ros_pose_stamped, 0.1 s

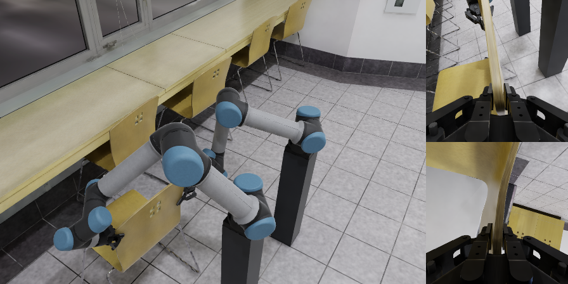R 362 315 -79, -1 93 -38, -96 -11 -25, 13. L 369 671 43, 0 -73 -68, -92 27 -29, 13. Camera -466 1230 1249, 44 -65 -62, -83 -56 0
right_pose: {position: {x: 0.3618, y: 0.3150, z: -0.0789}, orientation: {x: -0.664, y: 0.498, z: 0.337, w: 0.443}}
right_gripper: {position: 0.0128}
left_pose: {position: {x: 0.3688, y: 0.6709, z: 0.0431}, orientation: {x: 0.505, y: -0.765, z: 0.334, w: 0.219}}
left_gripper: {position: 0.0134}

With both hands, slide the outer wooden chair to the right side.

right_pose: {position: {x: 0.3656, y: 0.3294, z: -0.0772}, orientation: {x: -0.666, y: 0.493, z: 0.337, w: 0.446}}
right_gripper: {position: 0.0000}
left_pose: {position: {x: 0.3686, y: 0.6868, z: 0.0462}, orientation: {x: 0.509, y: -0.762, z: 0.337, w: 0.214}}
left_gripper: {position: 0.0004}
